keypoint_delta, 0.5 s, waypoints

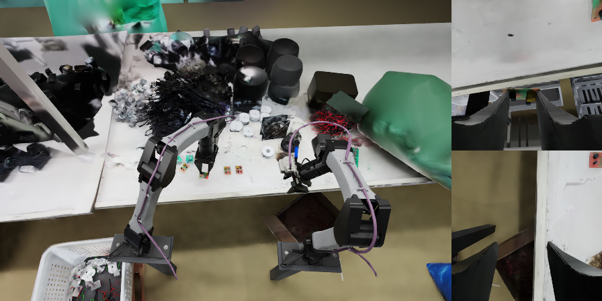R 246 849 380, -70 71 -7, -12 -2 99, 54. L -68 927 474, -2 99 -16, 98 -1 -18, 29. Camera 1003, 2 85 53, 100 -2 0

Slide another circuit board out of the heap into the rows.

R500499499500501505501501496 L501500498505500521531500479
